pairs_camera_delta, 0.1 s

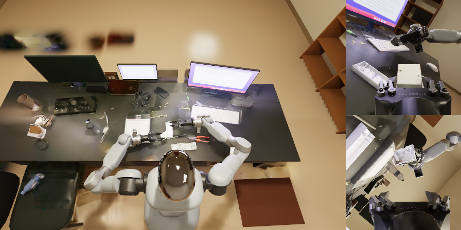R -20 74 1359, -100 9 -4, 6 25 -97, 85. L -81 169 1383, 95 -9 31, 31 50 -81, 60. Camera 1413, 2 -46 -89

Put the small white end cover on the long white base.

R: position x=+7 y=-5 z=-13 rotation rx=+0.2 ry=+0.1 rz=+1.3 grip=+1 | L: position x=+16 y=+15 z=-2 rotation rx=+3.7 ry=-2.6 rz=+4.7 grip=-14
